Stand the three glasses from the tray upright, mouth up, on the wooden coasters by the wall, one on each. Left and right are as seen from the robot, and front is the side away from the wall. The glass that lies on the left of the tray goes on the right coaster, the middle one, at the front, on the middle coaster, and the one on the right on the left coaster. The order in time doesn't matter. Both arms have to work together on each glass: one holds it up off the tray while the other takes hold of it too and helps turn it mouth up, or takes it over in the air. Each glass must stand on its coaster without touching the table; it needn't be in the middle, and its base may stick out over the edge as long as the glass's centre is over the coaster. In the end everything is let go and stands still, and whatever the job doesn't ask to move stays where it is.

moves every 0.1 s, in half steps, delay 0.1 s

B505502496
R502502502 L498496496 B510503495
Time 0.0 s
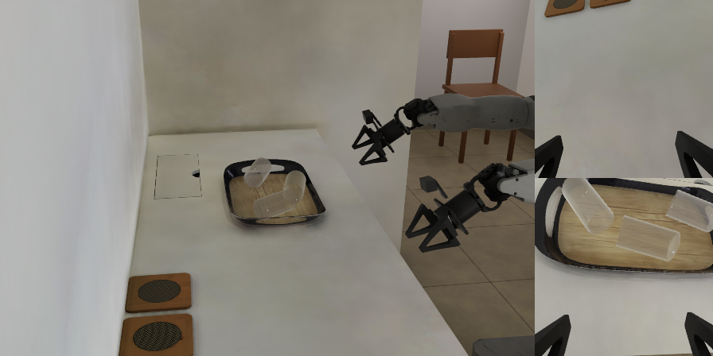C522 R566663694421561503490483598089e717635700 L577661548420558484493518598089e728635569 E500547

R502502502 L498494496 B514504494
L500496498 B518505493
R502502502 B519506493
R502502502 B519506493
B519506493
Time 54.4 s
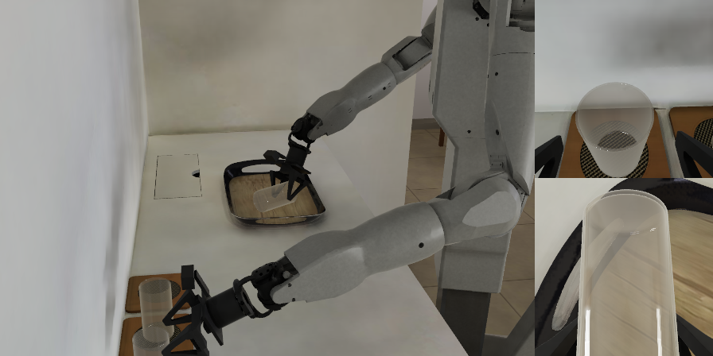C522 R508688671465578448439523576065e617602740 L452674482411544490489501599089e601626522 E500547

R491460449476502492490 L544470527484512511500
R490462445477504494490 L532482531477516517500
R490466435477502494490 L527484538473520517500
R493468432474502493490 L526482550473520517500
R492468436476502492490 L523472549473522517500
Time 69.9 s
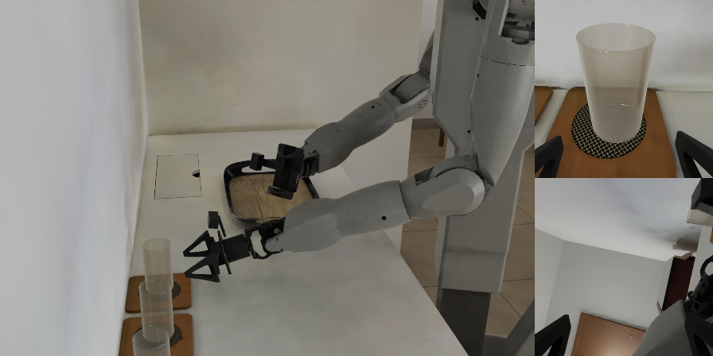C522 R504644604468477408480597483089e611623705 L450686570404526487486499599089e603633566 E500547

L535480502
L544474506
L533482504e536504477
L517496503e516502477
L504504501
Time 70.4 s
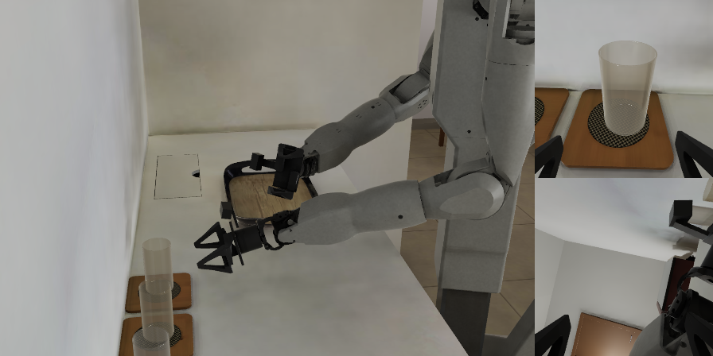C522 R504644604468477408480597483089e611623705 L457681570404526485485499599089e612635564 E500547

L497498496
L497498496
hold
hold
hold
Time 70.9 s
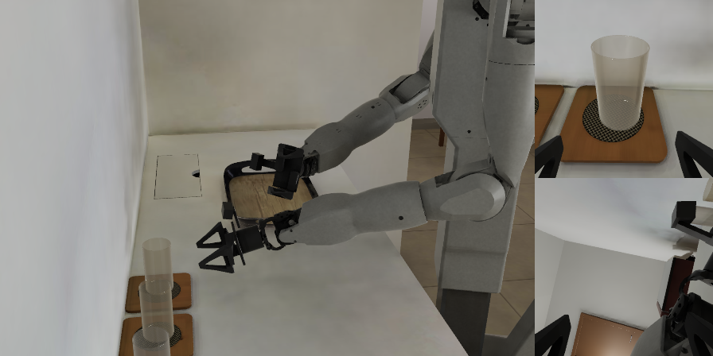C522 R504644604468477408480597483089e611623705 L458681571404526486485499599089e612635562 E500547

hold
hold
hold
hold
hold
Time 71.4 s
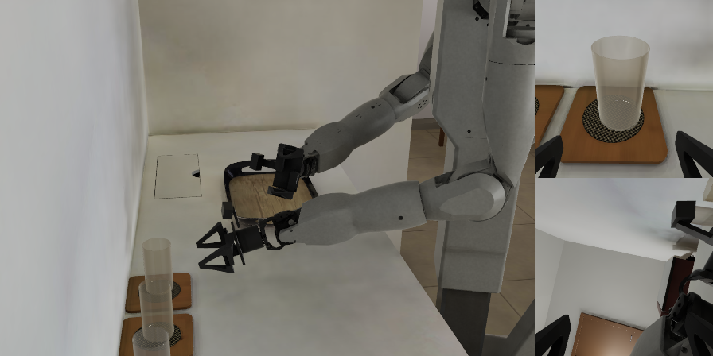C522 R504644604468477408480597483089e611623705 L458681571404526486485499599089e612635562 E500547

hold
hold
hold
hold
hold
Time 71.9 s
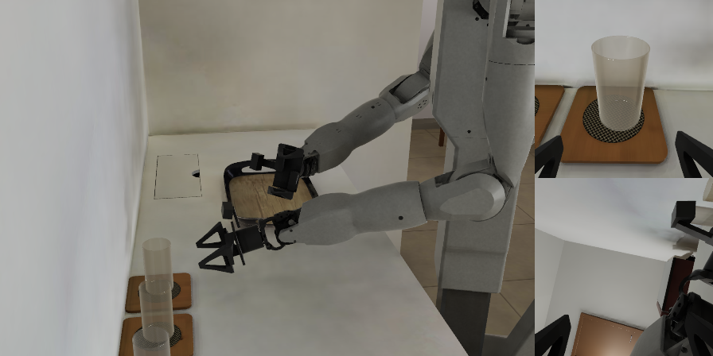C522 R504644604468477408480597483089e611623705 L458681571404526486485499599089e612635562 E500547

done
